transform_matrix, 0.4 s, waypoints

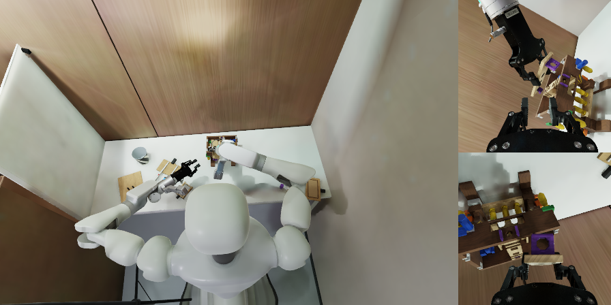R 551 20 212, 54 24 -81, 2 95 30, 34. L 477 125 209, 52 -85 12, -33 -32 -88, 28. Camera -136 -29 1298, 52 -2 -85, -7 -100 -3
right matrix: -0.839 0.022 0.543 0.551 0.178 0.955 0.237 0.020 -0.514 0.296 -0.805 0.212; gripper: 0.034
left matrix: -0.789 -0.335 0.516 0.477 -0.417 -0.325 -0.849 0.125 0.452 -0.885 0.116 0.209; gripper: 0.028

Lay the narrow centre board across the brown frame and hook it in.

right matrix: -0.747 0.029 0.664 0.583 -0.017 0.998 -0.063 0.000 -0.665 -0.058 -0.745 0.199; gripper: 0.000
left matrix: -0.622 -0.627 0.469 0.506 -0.467 -0.183 -0.865 0.114 0.628 -0.757 -0.179 0.206; gripper: 0.024
